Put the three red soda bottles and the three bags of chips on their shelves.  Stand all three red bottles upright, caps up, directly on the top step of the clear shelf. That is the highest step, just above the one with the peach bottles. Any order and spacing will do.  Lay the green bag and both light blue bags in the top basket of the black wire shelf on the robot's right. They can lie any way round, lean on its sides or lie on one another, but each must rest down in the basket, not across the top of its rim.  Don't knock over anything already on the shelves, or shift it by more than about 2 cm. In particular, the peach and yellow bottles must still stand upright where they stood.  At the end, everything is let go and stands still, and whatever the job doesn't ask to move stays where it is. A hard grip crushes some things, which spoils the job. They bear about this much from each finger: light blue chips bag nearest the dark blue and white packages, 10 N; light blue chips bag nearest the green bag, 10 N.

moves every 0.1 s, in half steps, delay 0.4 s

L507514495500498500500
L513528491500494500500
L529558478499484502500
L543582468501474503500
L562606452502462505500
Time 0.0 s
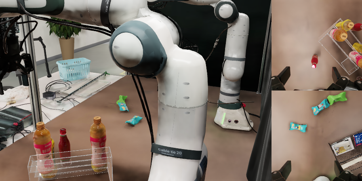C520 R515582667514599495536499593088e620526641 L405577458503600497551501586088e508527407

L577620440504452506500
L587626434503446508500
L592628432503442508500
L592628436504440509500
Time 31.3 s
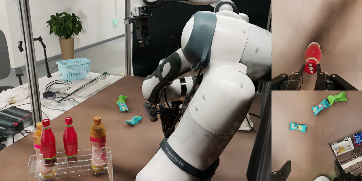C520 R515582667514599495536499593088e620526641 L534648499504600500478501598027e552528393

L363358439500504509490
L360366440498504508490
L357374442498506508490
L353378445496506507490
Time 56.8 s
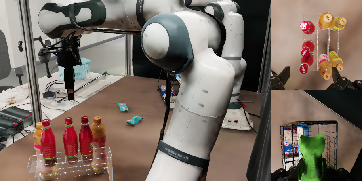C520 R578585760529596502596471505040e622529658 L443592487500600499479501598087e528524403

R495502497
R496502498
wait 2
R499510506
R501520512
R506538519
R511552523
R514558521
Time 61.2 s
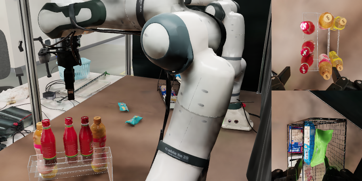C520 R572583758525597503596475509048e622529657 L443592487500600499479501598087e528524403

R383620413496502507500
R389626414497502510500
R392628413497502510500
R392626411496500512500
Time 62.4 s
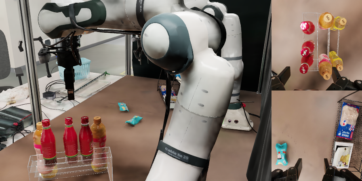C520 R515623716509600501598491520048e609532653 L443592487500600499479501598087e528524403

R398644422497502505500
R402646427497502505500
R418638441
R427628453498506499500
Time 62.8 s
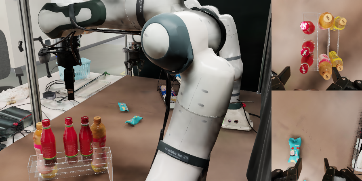C520 R498640704503600501597497524048e600536653 L443592487500600499479501598087e528524403

R445610471496508498500
R458596481496508498500
R470574489496508498500
R479558494498506499500
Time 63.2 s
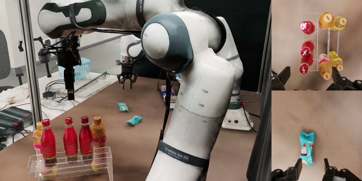C520 R486660693499600501597500526048e589543653 L443592487500600499479501598087e528524403

R483538494498506499500
R486524493498506499500
R487516491498506499500
R487514491498506499500
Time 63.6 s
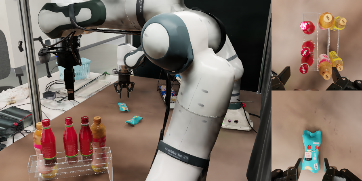C520 R482672691500600501597500526048e582550654 L443592487500600499479501598087e528524403

R488514492498506499500
R489516490496506498500
R489516490496506498500
R489516490496506498500
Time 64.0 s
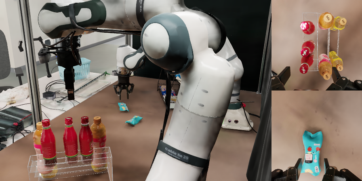C520 R481674691500600501597500526048e581551654 L443592487500600499479501598087e528524403

R489516490496506498500
R491518491496506498500
R493516492499506497500
R494514495
R496508498
R498504499
R499504497
R499504497
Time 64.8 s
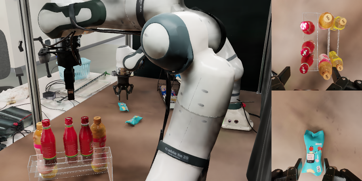C520 R480675690499600500597500524048e580552654 L443592487500600499479501598087e528524403

R501504498
R501504498
R501504498
R501504498
R501504498
R501504498
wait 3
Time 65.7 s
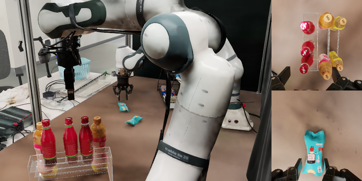C520 R480676690500600500597500523048e580552655 L443592487500600499479501598087e528524403

hold
hold
hold
R502512501500500500514
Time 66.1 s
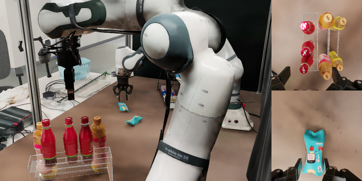C520 R480676689500600500597500522048e579553655 L443592487500600499479501598087e528524403

R502524501500500500514
R501546503500500500514
R500564504
R496570504
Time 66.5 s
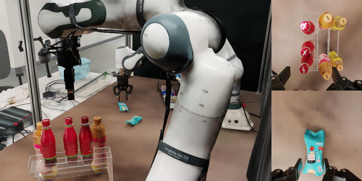C520 R480676690500600500597500522048e579553655 L443592487500600499479501598087e528524403

R495570506
R493558505
R491546504
R491530504
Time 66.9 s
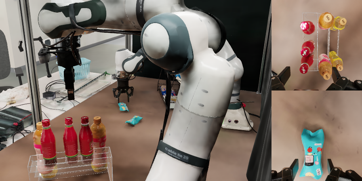C520 R481682689502600500597498522062e577555655 L443592487500600499479501598087e528524403

R491520504
R491510504
R494504504
R494500504
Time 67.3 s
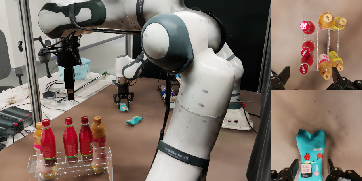C520 R481691689502600500597498523062e574560656 L443592487500600499479501598087e528524403

R494500504
R494500504
R494500504
R496500503
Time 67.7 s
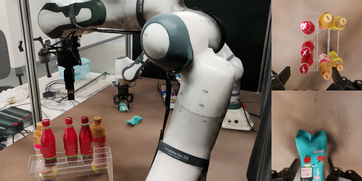C520 R481693689502600500597498523062e573561656 L443592487500600499479501598087e528524403

R496502503
R496502503
R496502503
R496502503
R496502503
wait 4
R504498497
R504498497
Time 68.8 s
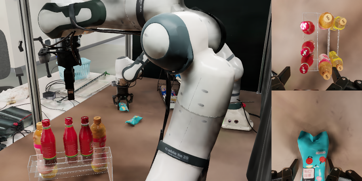C520 R480693690501600500597499523062e573561656 L443592487500600499479501598087e528524403

R504498496
R504498496
R504500496500500500480
R504500496500500500480
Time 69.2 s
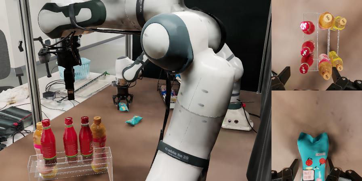C520 R479693690501600501597499522062e573561657 L443592487500600499479501598087e528524403

R504500496498500499480
R504500496498500499495
R506502496
R506500496
R506490496
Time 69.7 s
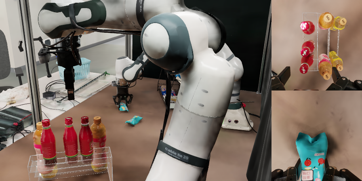C520 R479693690500600501597499522047e573561657 L443592487500600499479501598087e528524403

R506480496
R508458497
R508436497
R516418499
R524406501
R530416502
R535432502
R535458497
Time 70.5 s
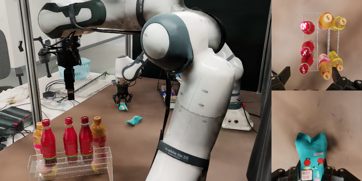C520 R479690691500600501598500522042e574560656 L443592487500600499479501598087e528524403

R530476495
R526486493
R521488493
R519488494
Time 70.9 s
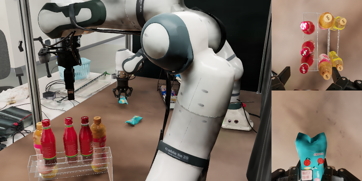C520 R479680692499600500598501521042e578555656 L443592487500600499479501598087e528524403

R518486495
R518486495
R518486495
R518486495
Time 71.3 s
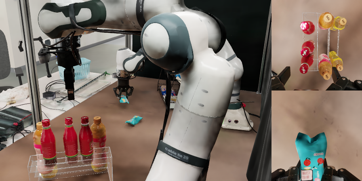C520 R481680692500600500598500521042e579554656 L443592487500600499479501598087e528524403

R516484495
R513486497
R508490497
R504496500
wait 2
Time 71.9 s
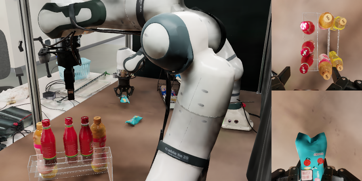C520 R482679691500600500598500521042e579553656 L443592487500600499479501598087e528524403

hold
hold
R509484504
R516468508501500498500
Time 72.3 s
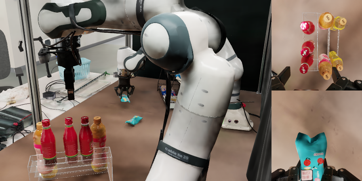C520 R483678691501600500598499521042e580552655 L443592487500600499479501598087e528524403

R538432519502504496500
R558402527501504494500
R583372539502506492500
R602354546502506492500
R617350552503506490500
